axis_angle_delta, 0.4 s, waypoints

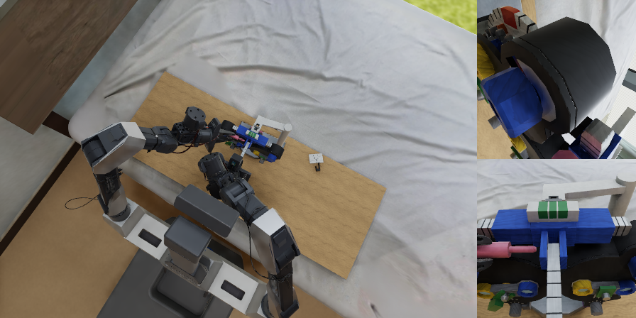R 335 17 302, 69 4 -72, 5 -100 -1, 10. L 400 88 291, 54 -66 -52, 70 3 71, 13. Camera 148 -81 1229, 20 11 -97, 49 -87 0

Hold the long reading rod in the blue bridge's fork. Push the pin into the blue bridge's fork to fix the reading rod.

right position: 0.0 0.0 0.0; rotation: -0.13 0.95 -0.29 0.1; gripper: 0.0
left position: 0.0 -0.2 0.0; rotation: -0.03 0.99 -0.15 0.2; gripper: 0.0
